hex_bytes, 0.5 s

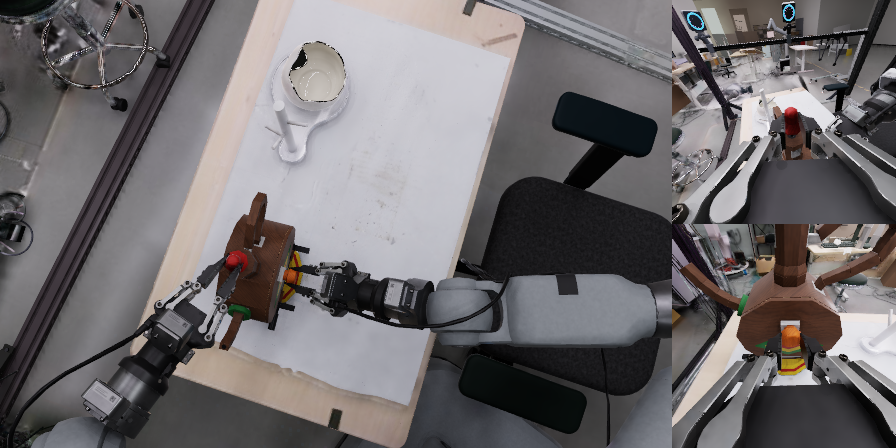R -70 870 25, -84 50 21, 24 0 97, 26. L -144 705 38, 51 35 79, 84 1 -55, 18. Camera 1037, 1 99 13, 100 -1 0

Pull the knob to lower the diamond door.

79D80179F7F78377EDC907D87FC8038057F6800DE0
